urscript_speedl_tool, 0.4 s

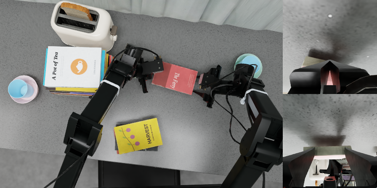R 250 921 132, -69 70 18, -28 -3 -96, 61. L 60 929 183, 58 81 8, -16 2 99, 0. Camera 961, 2 99 10, 100 -2 0

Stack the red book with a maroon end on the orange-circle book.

speedl(in_tool([-0.153, 0.036, -0.132, 0.01, 0.01, 0.02]), a=5) # right
rq_move(74) # right
speedl(in_tool([-0.154, -0.059, -0.152, 0.05, -0.05, 0.03]), a=5) # left
rq_move(255) # left
